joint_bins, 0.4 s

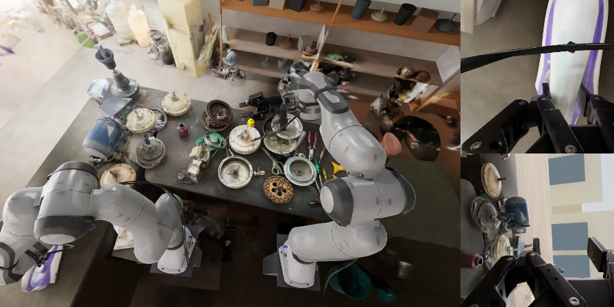R joints 2 -2 8 -118 79 95 -17, 483 36 473, -17 96 -21, 9 23 97, 56. L joints 78 17 27 -133 31 164 -110, -171 877 112, -34 24 -91, 5 -96 -27, 32. Camera -139 45 1180, 50 3 -87, 9 -100 2

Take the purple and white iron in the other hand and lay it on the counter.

128 128 128 128 128 128 128 161 127 134 129 128 128 133 126 1
